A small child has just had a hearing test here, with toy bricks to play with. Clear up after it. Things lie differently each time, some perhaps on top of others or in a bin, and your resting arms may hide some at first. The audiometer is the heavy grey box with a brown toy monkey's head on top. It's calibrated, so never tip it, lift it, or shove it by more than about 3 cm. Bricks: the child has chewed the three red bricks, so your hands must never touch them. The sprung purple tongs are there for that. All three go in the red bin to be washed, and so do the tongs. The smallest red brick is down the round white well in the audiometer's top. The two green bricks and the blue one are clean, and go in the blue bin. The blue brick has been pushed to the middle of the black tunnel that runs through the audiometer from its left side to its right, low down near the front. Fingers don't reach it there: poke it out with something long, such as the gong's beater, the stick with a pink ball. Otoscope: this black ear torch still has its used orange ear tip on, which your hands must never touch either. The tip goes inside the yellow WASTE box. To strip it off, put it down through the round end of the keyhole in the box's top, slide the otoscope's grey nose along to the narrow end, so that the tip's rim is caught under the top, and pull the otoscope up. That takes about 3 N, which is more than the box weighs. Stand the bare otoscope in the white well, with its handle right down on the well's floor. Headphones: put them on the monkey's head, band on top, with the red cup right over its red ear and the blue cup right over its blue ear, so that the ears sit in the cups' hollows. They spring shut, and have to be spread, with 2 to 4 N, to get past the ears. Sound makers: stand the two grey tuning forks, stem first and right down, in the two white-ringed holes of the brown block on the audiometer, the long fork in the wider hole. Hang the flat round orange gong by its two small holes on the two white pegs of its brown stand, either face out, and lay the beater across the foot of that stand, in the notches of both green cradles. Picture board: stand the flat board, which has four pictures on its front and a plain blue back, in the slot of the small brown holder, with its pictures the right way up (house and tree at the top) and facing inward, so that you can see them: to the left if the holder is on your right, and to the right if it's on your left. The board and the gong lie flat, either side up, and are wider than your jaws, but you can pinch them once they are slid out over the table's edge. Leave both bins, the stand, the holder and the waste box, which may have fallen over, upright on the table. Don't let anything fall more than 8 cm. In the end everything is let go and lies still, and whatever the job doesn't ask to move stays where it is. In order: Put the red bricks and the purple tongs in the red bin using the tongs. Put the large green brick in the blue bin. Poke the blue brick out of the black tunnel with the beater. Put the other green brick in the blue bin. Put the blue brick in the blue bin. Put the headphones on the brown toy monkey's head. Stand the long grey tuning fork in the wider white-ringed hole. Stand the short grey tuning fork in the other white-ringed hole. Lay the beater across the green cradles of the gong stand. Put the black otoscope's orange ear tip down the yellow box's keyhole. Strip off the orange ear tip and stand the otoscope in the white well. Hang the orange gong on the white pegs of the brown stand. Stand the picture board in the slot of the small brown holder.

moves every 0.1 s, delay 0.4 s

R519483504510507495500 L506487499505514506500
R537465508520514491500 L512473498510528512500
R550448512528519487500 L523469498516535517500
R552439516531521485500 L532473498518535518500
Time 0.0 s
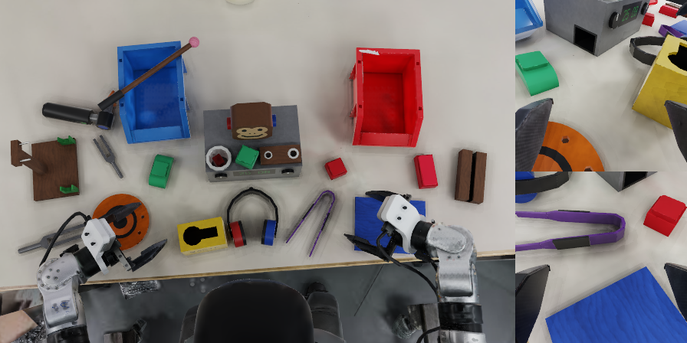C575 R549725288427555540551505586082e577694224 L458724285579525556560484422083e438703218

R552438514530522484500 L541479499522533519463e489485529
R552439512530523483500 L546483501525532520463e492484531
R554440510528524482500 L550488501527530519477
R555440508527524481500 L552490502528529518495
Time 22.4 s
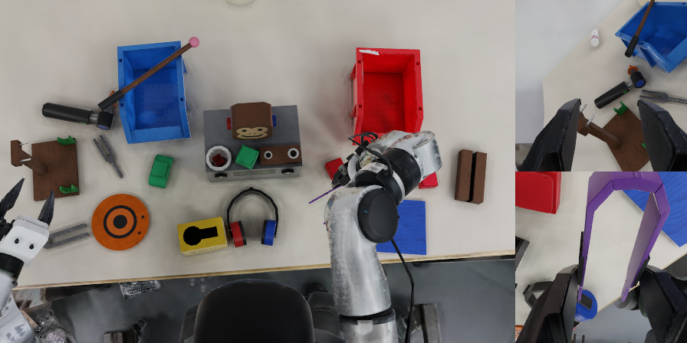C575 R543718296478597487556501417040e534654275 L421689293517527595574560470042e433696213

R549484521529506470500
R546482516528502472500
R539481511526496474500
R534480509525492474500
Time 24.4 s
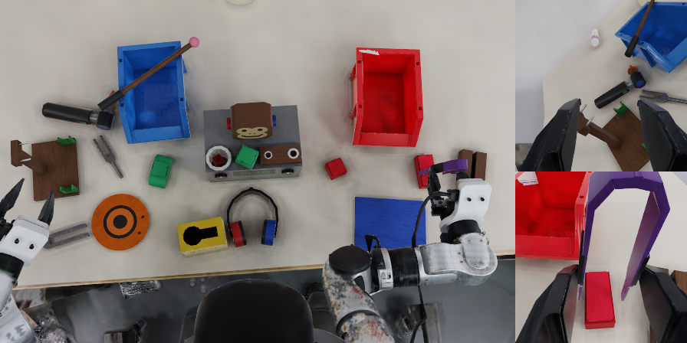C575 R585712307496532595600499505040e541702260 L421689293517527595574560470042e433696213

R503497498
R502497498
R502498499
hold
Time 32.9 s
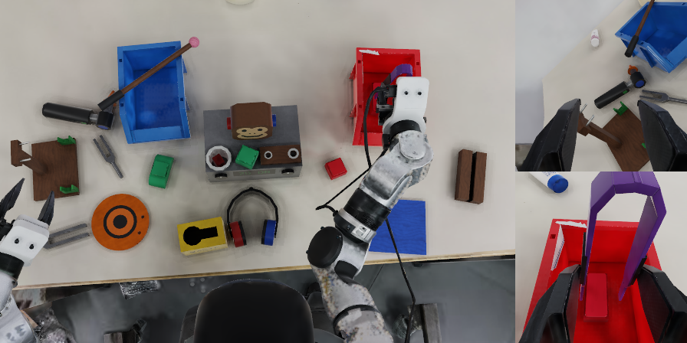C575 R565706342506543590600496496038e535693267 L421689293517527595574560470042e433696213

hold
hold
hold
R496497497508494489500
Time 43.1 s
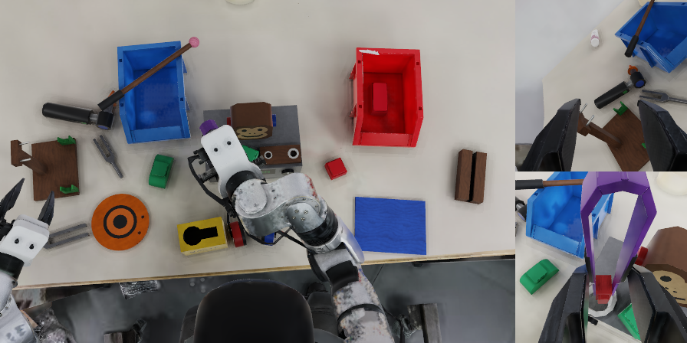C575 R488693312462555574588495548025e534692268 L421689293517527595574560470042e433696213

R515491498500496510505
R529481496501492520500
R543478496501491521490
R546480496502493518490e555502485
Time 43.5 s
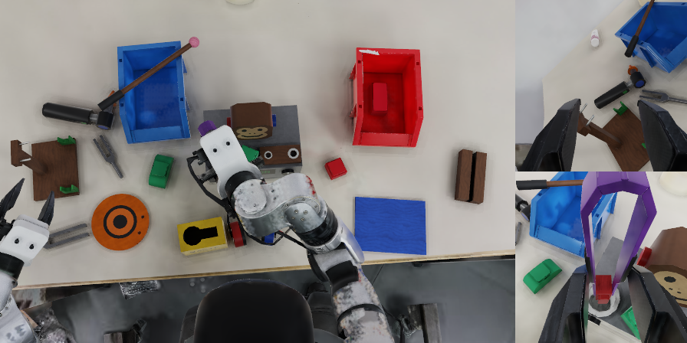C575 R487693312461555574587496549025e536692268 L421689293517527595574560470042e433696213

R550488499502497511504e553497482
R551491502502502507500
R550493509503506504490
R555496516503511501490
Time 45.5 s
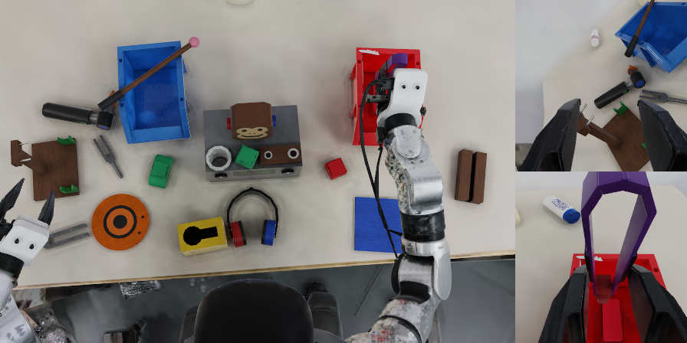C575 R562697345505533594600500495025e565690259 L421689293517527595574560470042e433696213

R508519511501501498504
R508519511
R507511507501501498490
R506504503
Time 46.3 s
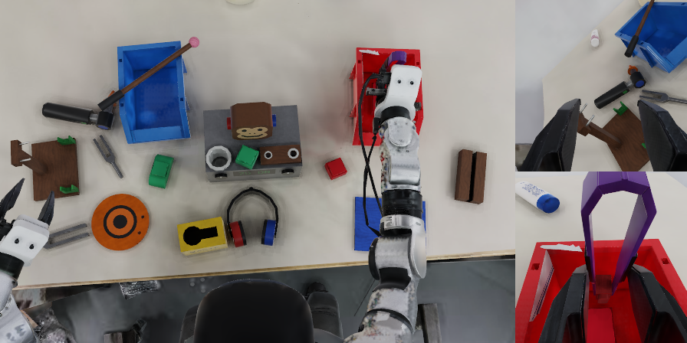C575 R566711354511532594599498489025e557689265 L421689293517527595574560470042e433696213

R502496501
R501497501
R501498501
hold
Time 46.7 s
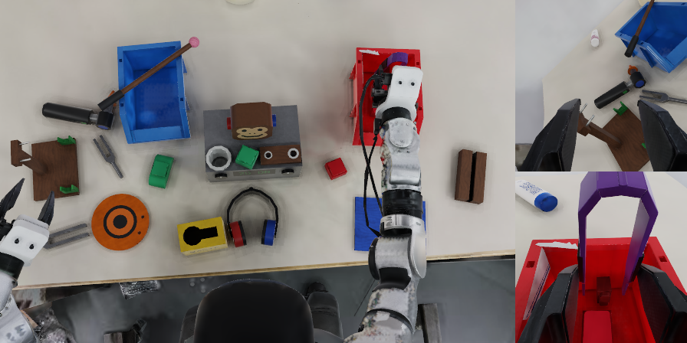C575 R567711354511532594599498489039e557689265 L421689293517527595574560470042e433696213

R501487493
R499473487
R494463482
R491460482
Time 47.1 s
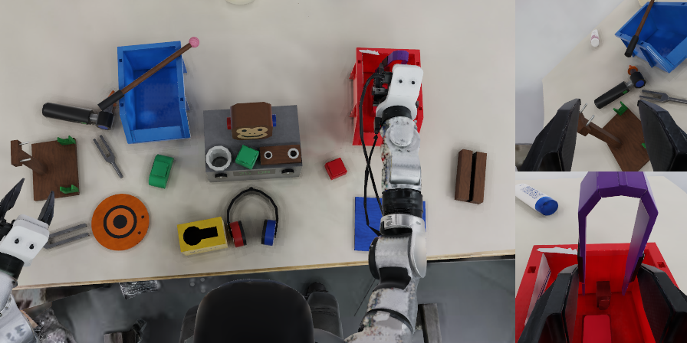C575 R567710354511531594599497489039e558689265 L421689293517527595574560470042e433696213

R495473488
R497488494
R501498498
R503498499
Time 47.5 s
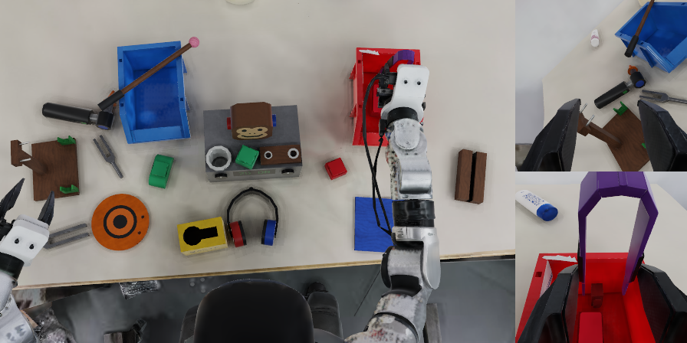C575 R567702350512531594599494489039e562690262 L421689293517527595574560470042e433696213

R504499499
R504499499
R503499499
hold
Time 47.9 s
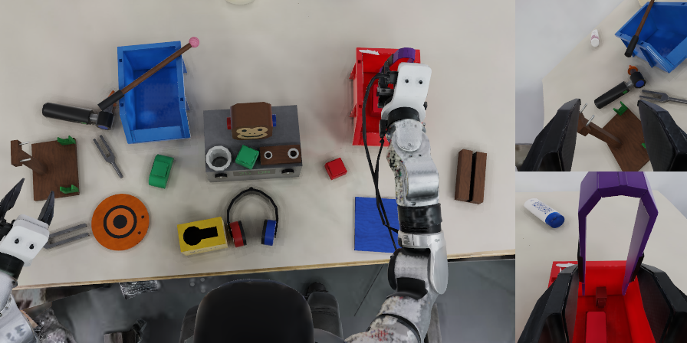C575 R565697348511531595599495490039e564689261 L421689293517527595574560470042e433696213

hold
hold
hold
hold
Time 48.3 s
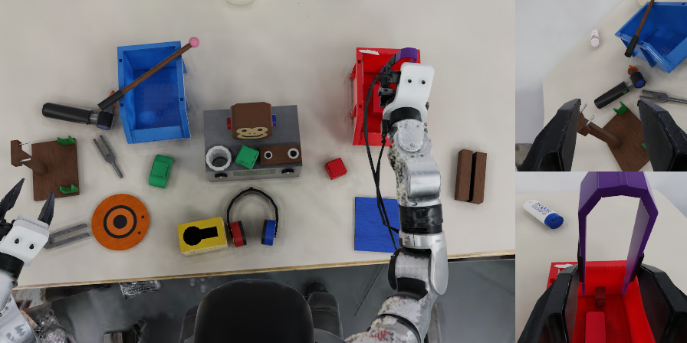C575 R566697348511531595599497489039e565689260 L421689293517527595574560470042e433696213

R487497480499491503500
R474494460498482507500
R462494447497476506500
R456494446496476505500
R457507448494478501500
R460519450492480497500
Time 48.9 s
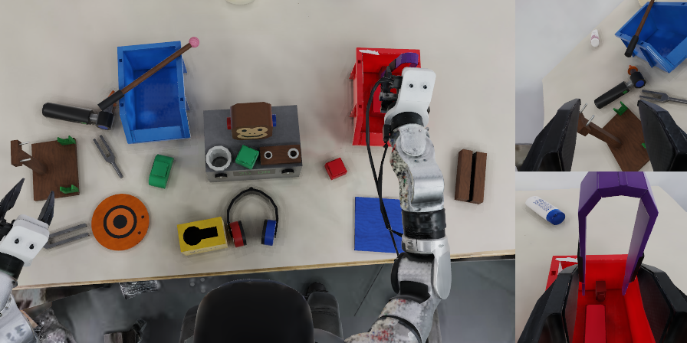C575 R565698343507533594600498493039e567690257 L421689293517527595574560470042e433696213

R463529453491483495500
R464533456490484494500
R476523472493490496500
R487513486496495498500
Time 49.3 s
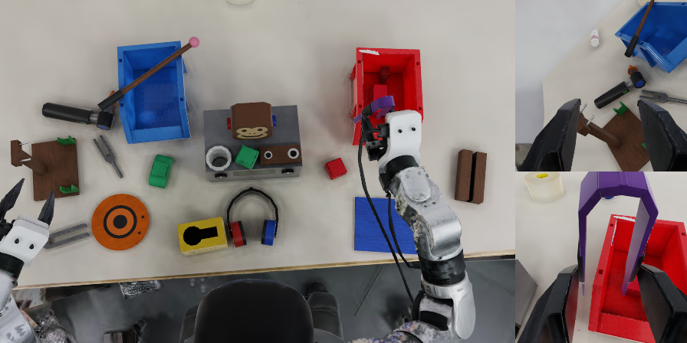C575 R552699325481539590598502520039e574693245 L421689293517527595574560470042e433696213

R497506496
R499506498
R500506498
R500506498
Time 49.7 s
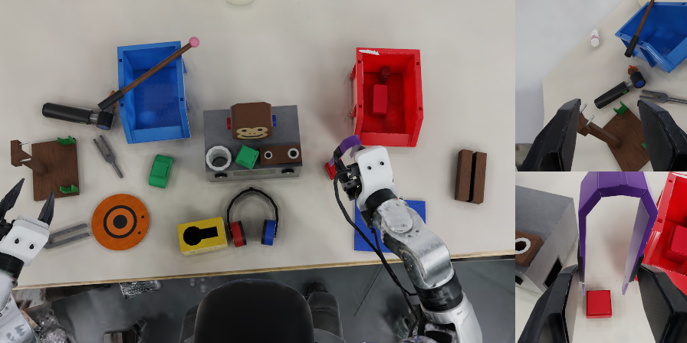C575 R542707312469548582593498536039e575695237 L421689293517527595574560470042e433696213

R500505499
R500502500
hold
hold
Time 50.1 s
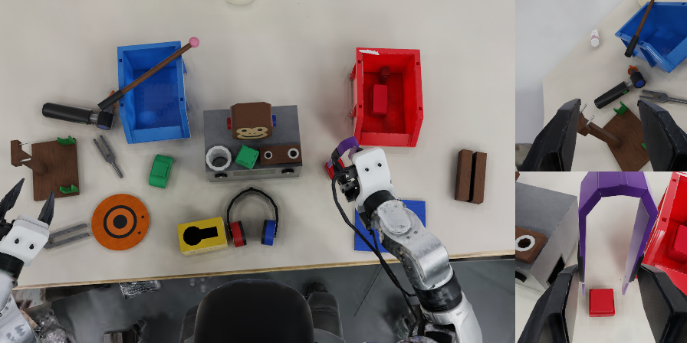C575 R542708311469549582593498536039e575695237 L421689293517527595574560470042e433696213

hold
R501509501
R501517501499501500500
R501518501
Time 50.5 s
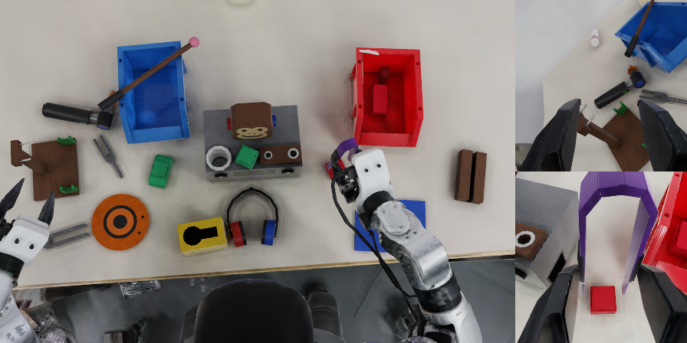C575 R542709311469549581593499536039e575695237 L421689293517527595574560470042e433696213

R500515500
R500512500
R500511500
R500510501
R500511500
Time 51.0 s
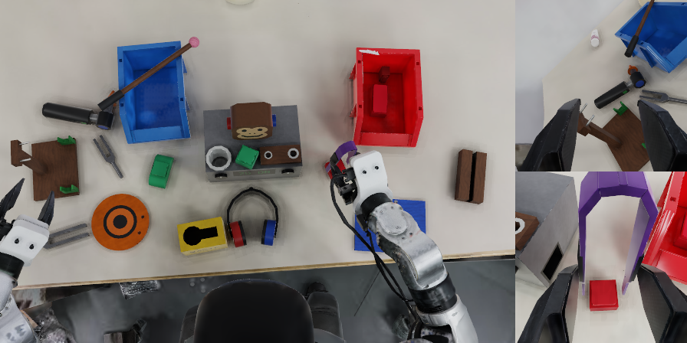C575 R542714311470550581594500535039e574696236 L421689293517527595574560470042e433696213

R499507500
R499503500
R499500500500499500488
R499499500500499500488
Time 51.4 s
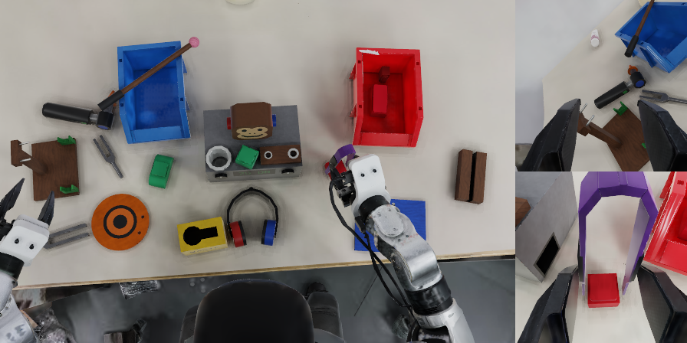C575 R542718311470550581594500535039e574698234 L421689293517527595574560470042e433696213

R499499500500499500492
R500499500500500500493
R500499500500500500493
hold
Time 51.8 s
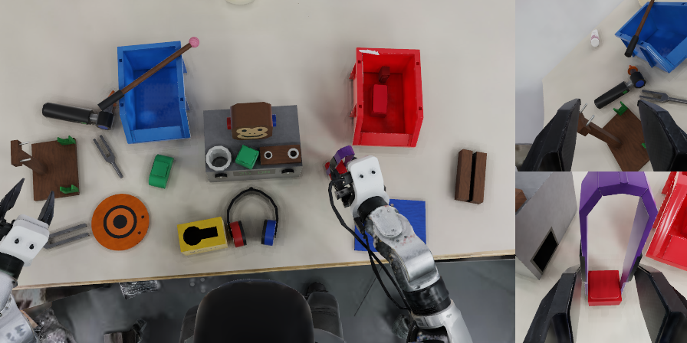C575 R542719311470551581594500535035e573698234 L421689293517527595574560470042e433696213

hold
R500487500
R500474500
R500464500
R500463500
R500477499
R501490498
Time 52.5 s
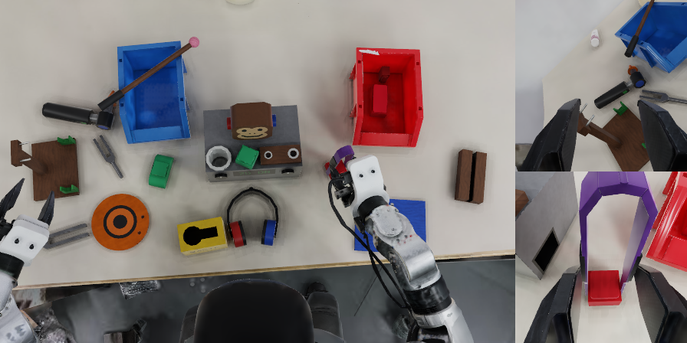C575 R542718311470551580593499536034e574697235 L421689293517527595574560470042e433696213

R502498499
R502498500
R502498500
R501498500
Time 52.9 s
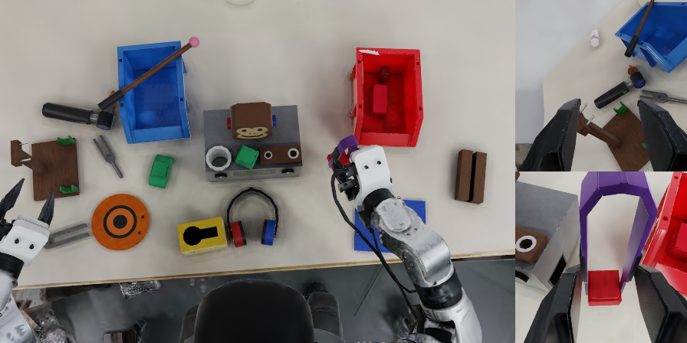C575 R541707311469551581593499536034e575694239 L421689293517527595574560470042e433696213

hold
hold
hold
R521494515496509496490
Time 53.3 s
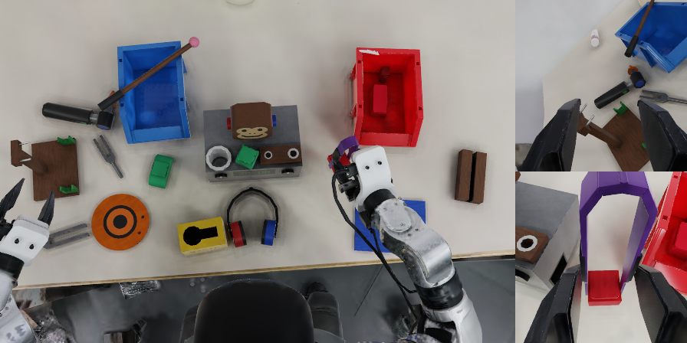C575 R542707311469551581593500536034e575694239 L421689293517527595574560470042e433696213

R542489529492518493490
R552490538489525494490
R550498536488528497490
R536507528490523499490
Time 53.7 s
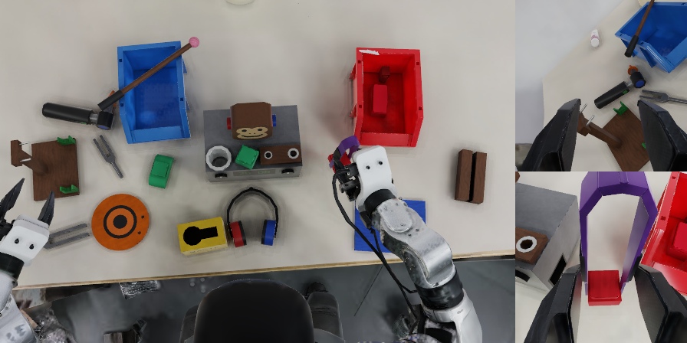C575 R542706312471551581594499535034e575693240 L421689293517527595574560470042e433696213

R524514520491517499490
R517516517494513499490
R513513517496511499490
R509514515498508499490
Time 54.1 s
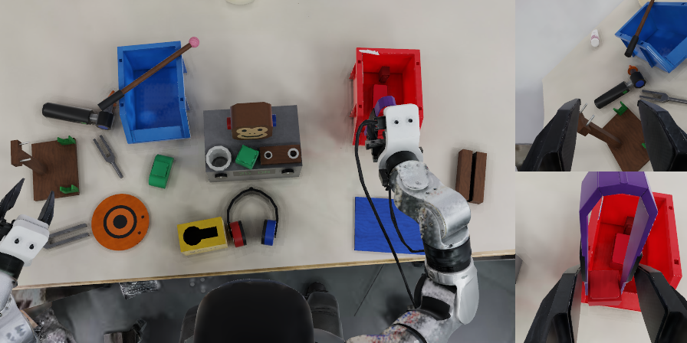C575 R558700325496558582600496508034e573688252 L421689293517527595574560470042e433696213

R506514512499505499490
R503515509
R500514509
R499514508
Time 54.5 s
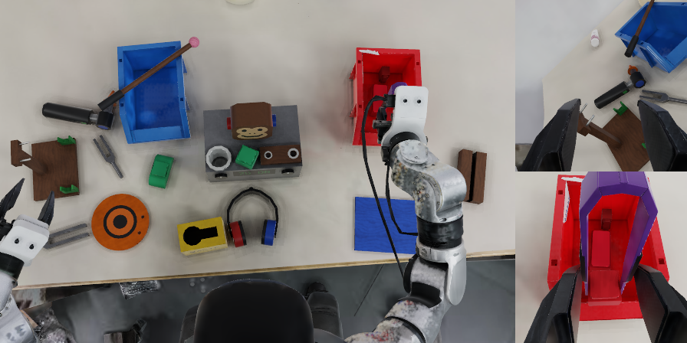C575 R563705331508564577600496492034e569687258 L421689293517527595574560470042e433696213

R499515507
R499517507
R499518508
R499512506
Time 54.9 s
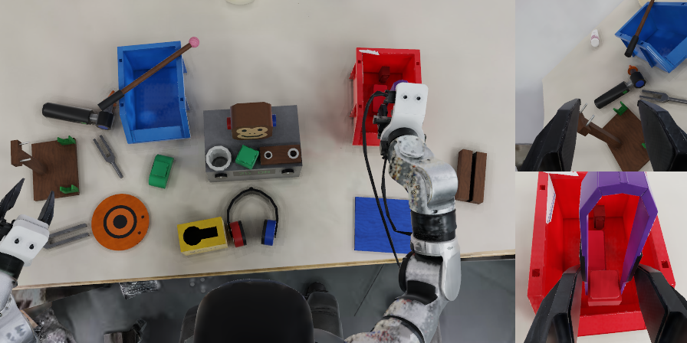C575 R565710334511564576599497488034e568687259 L421689293517527595574560470042e433696213

R499505504
R498501502500499498519
R498500502500499498519
R497499502500499499512
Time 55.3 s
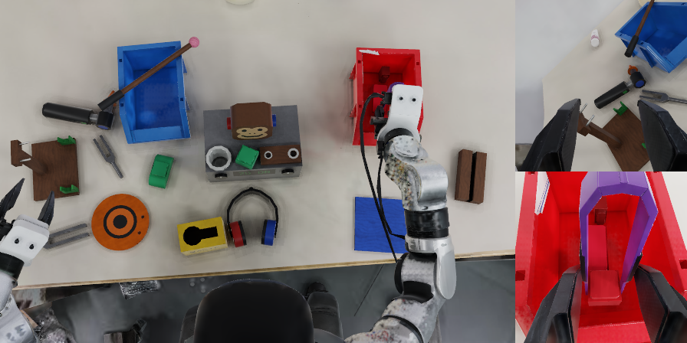C575 R565716335511565576599497488034e567689259 L421689293517527595574560470042e433696213

R497499502
R498499502
R498500501
hold
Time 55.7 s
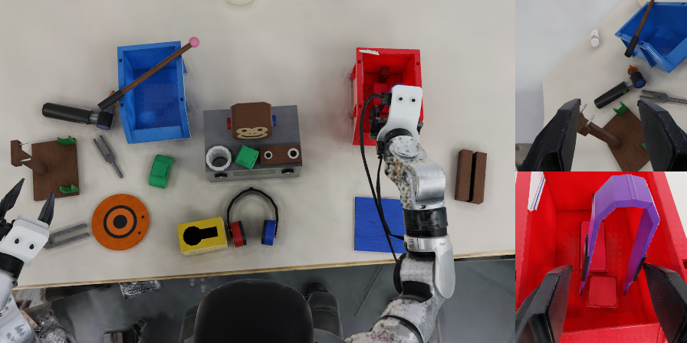C575 R566717336512565575599496488051e566689259 L421689293517527595574560470042e433696213

hold
R499485496
R498470491
R496460487
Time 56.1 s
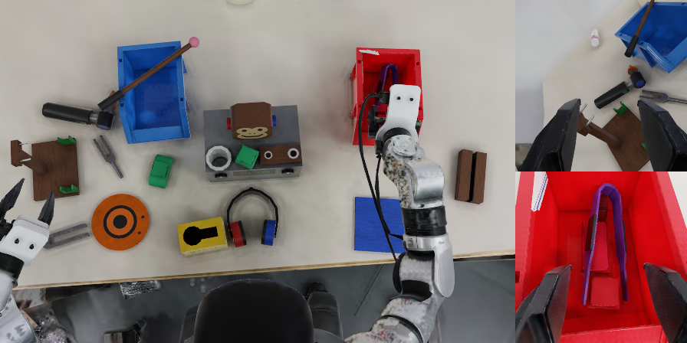C575 R565717336512565575599496489052e566689259 L421689293517527595574560470042e433696213

R497457486
R498472490
R500487494
R502496497
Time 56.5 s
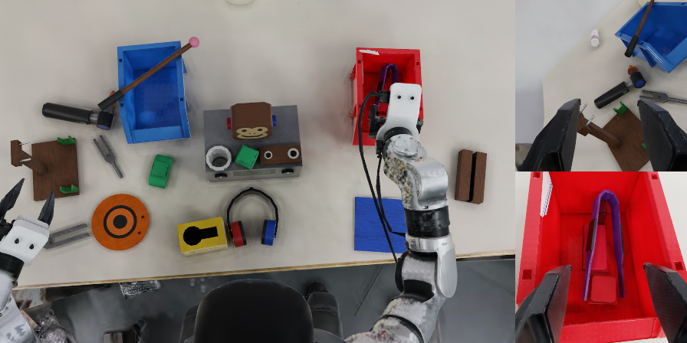C575 R565712334512565575599494489052e567688259 L421689293517527595574560470042e433696213

R502497499
R502498499
R502498499
hold
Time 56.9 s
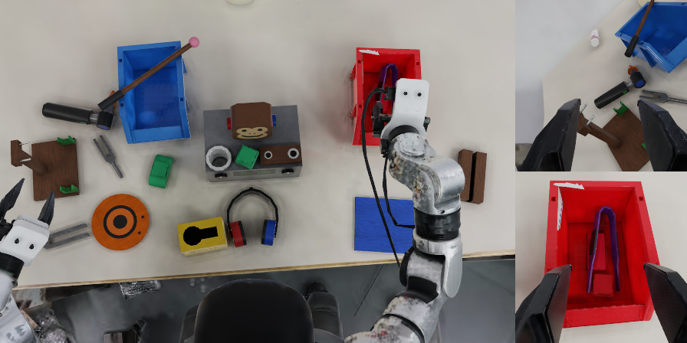C575 R564703332512565575599495489052e568685260 L421689293517527595574560470042e433696213

hold
hold
hold
hold
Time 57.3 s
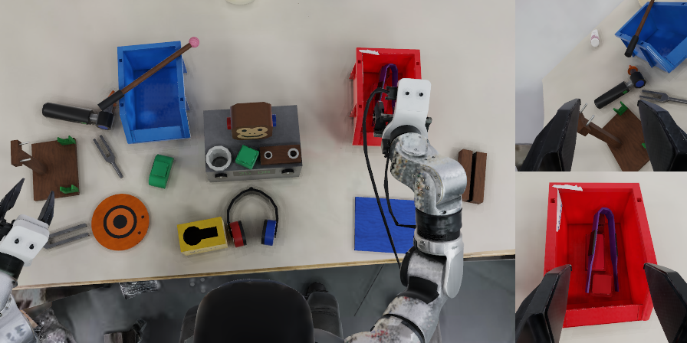C575 R564703332511564576599495489052e568685260 L421689293517527595574560470042e433696213

R511494482508494502500 L518517507495499490500
R522488464515489505500 L536534513490497481500
R524477454521485506500 L551546518486496475510
R517465457525484508500 L554549518485496475510
R519461457525486506500 L555550516483494476506
R525459456524489503500 L556551515482493477500
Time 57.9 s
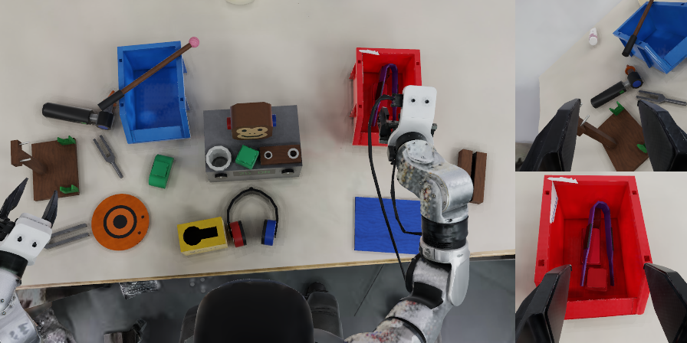C575 R568704327509563577600496491052e571686254 L423692295517528594578554470042e434697214

R527460454522490499500 L557550514481492479500
R529463452520491498500 L557551513480492481500
R520473469514495497500 L539534507486496489500
R512483487508498497500 L520517502493500496500
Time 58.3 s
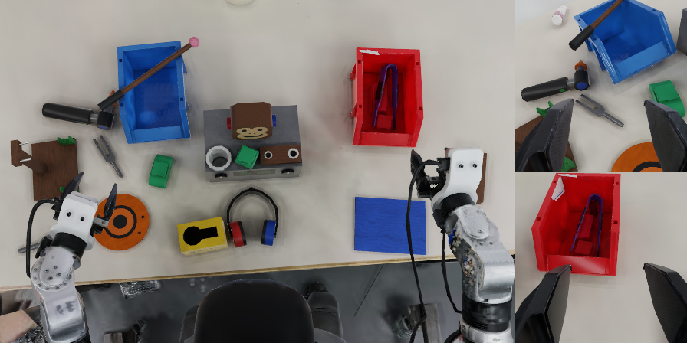C575 R577700308490546588600506508052e581688227 L441708301520537591593523470052e440704218

R506494497503501498500 L506506499497501501500
R506500498 L505501500
R506501498 L504501500
R505501498 L505498501
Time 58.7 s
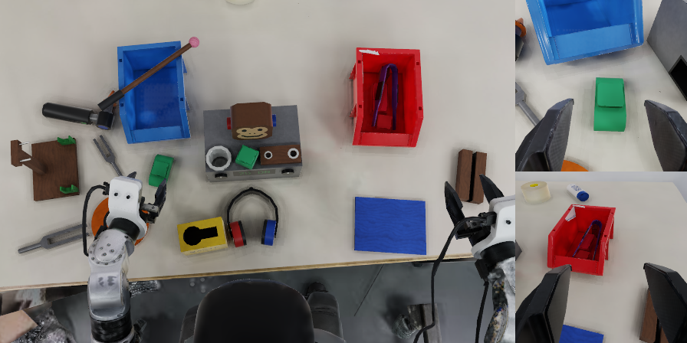C575 R584689295481528594598503518052e579687211 L457721305521549584597497477052e449711226

R504501498 L504498502
R503501499 L503498501
R502501499
R502501499
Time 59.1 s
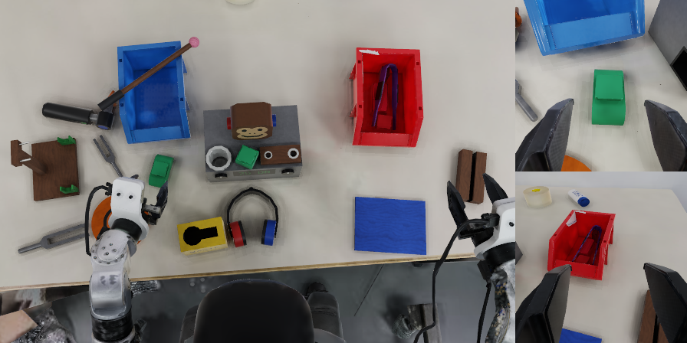C575 R584688295481526595598502519052e578687211 L457723304521551583597497477052e450711226

hold
hold
hold
hold
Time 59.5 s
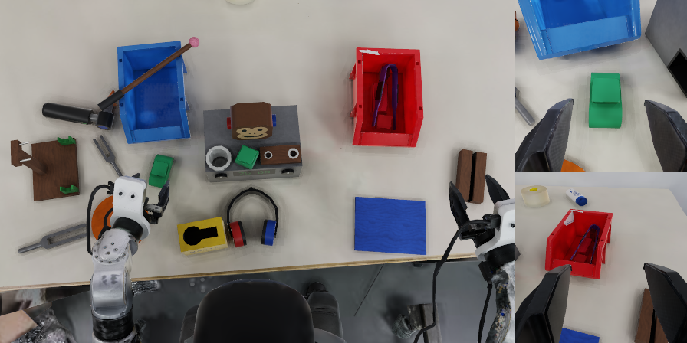C575 R585688295482526595598502518052e578687211 L458722305522551583597498476052e450711227

L501509507
L501518514501499499500
L501522515
L501520513
L502517511
L503516511
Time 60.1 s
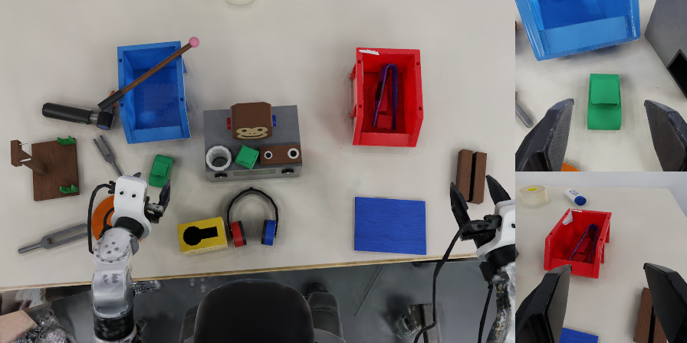C575 R585688294483526595598502517052e578687211 L458724306522550584597498476052e450711227

L502510507
L501505504
L500501502500500500464
L500500501500500500464
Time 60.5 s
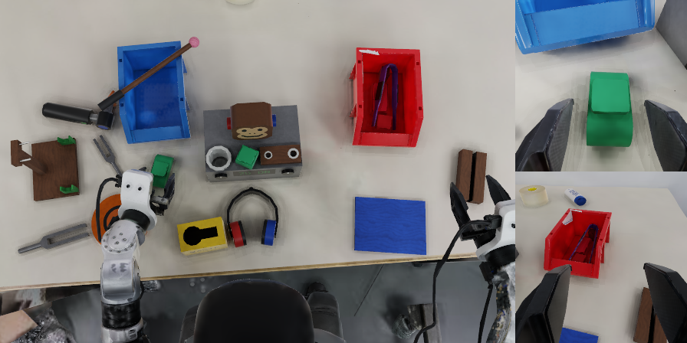C575 R585688294483526595598502517052e578687211 L459731310521550584597497477052e452712228

L500499501500500500478
L500499501500500500488
L500500501500500500488
L500500500500500500488
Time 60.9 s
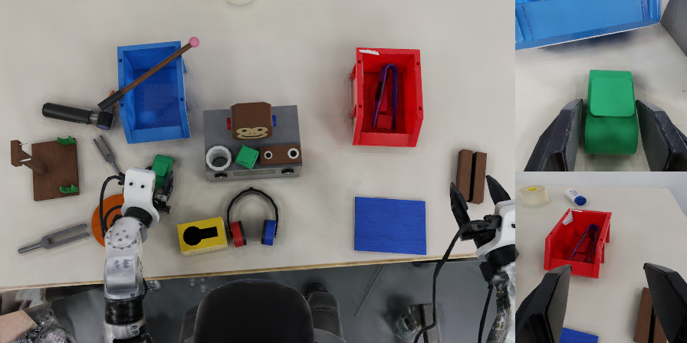C575 R585688294483526595598502517052e578687211 L459733311521550584597497477035e453712229

L500488500
L500475500
L500465500
L499463499
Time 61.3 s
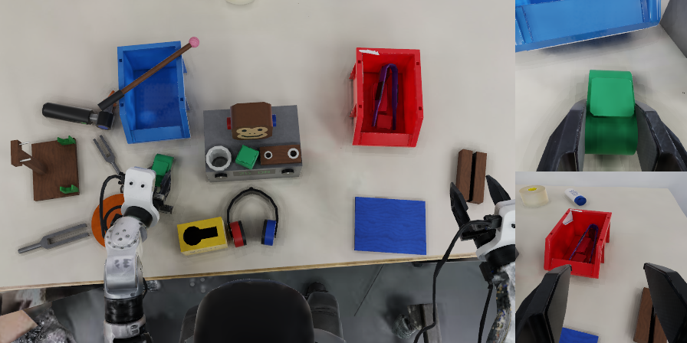C575 R585688294483526595598502517052e578687211 L459732312521550584597497477030e452712230

L499477498
L499490498
L499499499
hold
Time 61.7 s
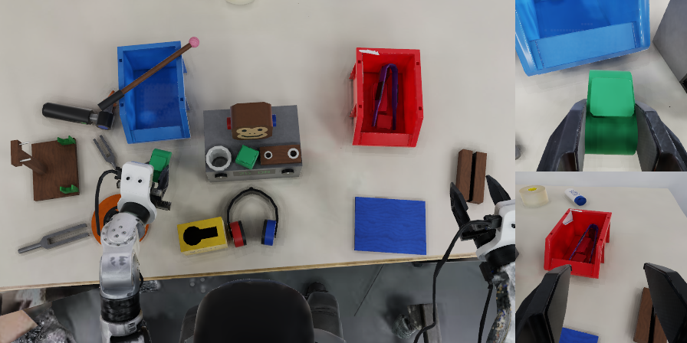C575 R585688294483526595598502517052e578687211 L459724312521550584597498477030e451711232

L499498500
L499498500
hold
hold
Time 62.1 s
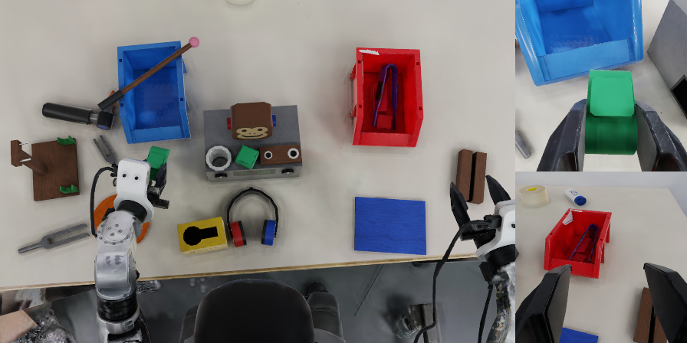C575 R585688294483526595598502517052e578687211 L459720312521551584597498477030e451711234

hold
hold
L499494515499489492490
L499489529498478485490
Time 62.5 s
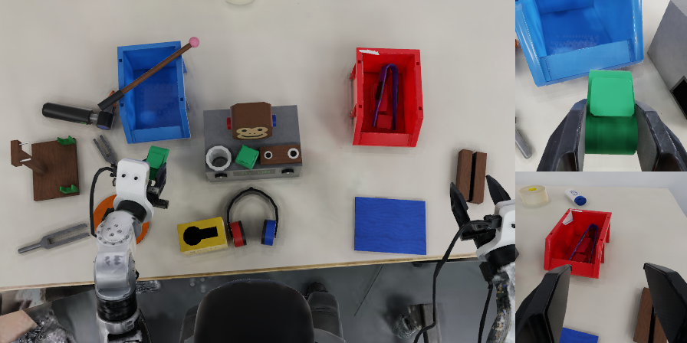C575 R585688294483526595598502517052e578687211 L459720312521550584597497477030e452711236

L498491536493472479490
L494500533488471479490
L493505531483472479490
L496508529481473479490
L498515526483480484490
L501521524486487489490
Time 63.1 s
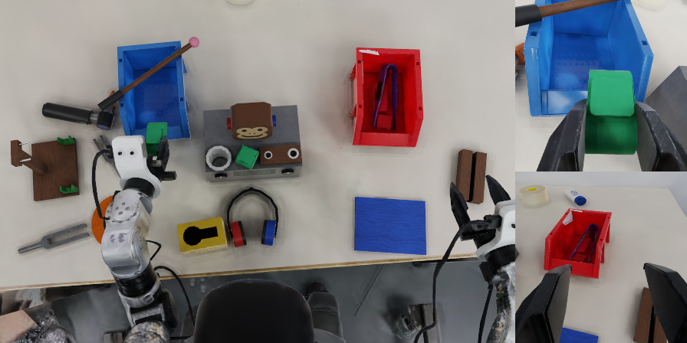C575 R585688294483526595598502517052e578687211 L460713323509547588598478501030e462709248

L500524523492494496490
L504521525497499499490
L503519526
L507516528501503502490
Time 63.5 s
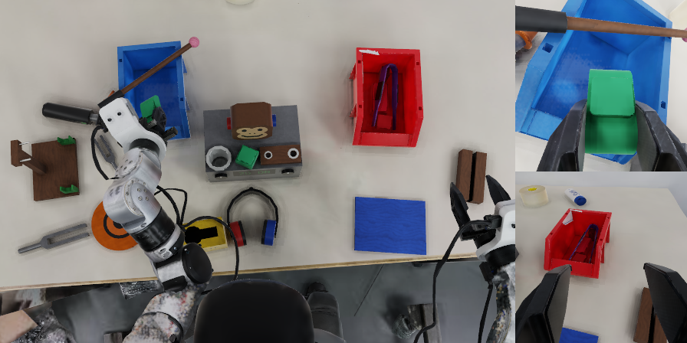C575 R585688294483526595598502517052e578687211 L457714334496562579584459536030e474699263

L508510519501503502490
L508503510501503502490
L507497505501503501514
L506495504501503502512
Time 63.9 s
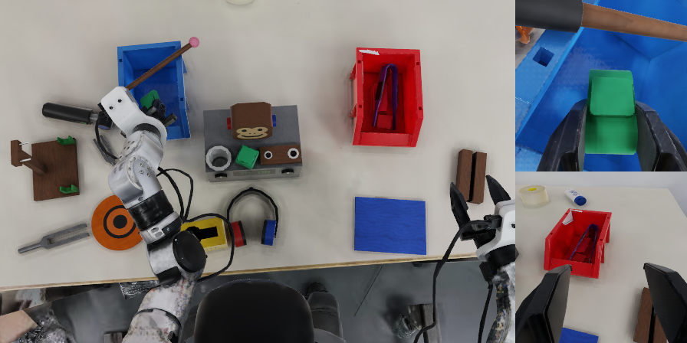C575 R585688294483526595598502517052e578687211 L456723341494566575580458543030e472695267

L506494504501503502508
L506493504502502502500
L506495503
L503496502
